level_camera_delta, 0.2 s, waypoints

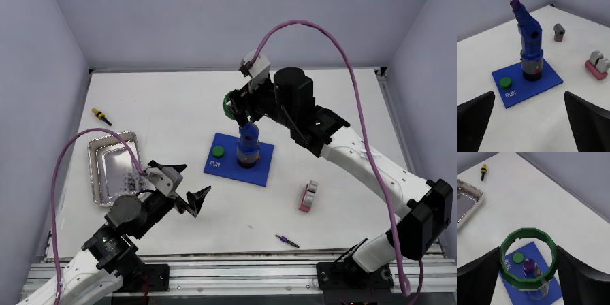R 28 647 525, -68 29 67, 69 -7 72, 66. L -82 746 353, 67 -1 75, 75 -1 -67, 86. Camera 969, 0 87 50, 100 -1 0

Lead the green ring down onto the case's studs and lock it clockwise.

R502508499500500499459 L500500500500500500501
